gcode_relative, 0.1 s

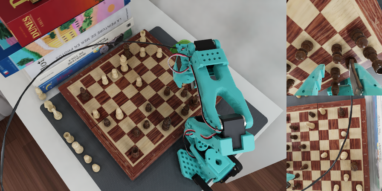R 113 -77 72, 10 -4 -99, -61 -79 -3, 18. Camera -26 180 559, 34 -29 -89, -64 -77 1

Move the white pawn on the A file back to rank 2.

G91 G1 X4.4 Y-1.1 Z1.5 A-0.2 B-0.3 C0.3 S18.2
